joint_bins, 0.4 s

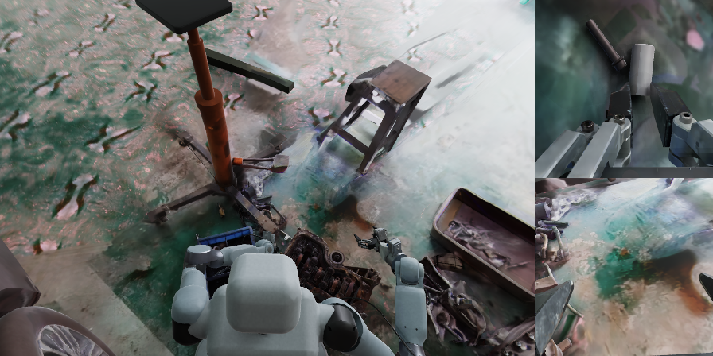R joints -101 43 69 106 35 -29 -40, 428 -456 396, 76 29 -58, 38 -93 3, 101. L joints 20 -77 65 -63 -108 11 -40, 453 -42 15, 33 -18 -93, -9 -98 17, 16. Camera -86 -3 1631, 54 1 -84, 3 -100 1

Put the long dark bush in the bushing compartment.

128 128 128 128 128 128 128 255 123 140 125 101 124 128 112 0
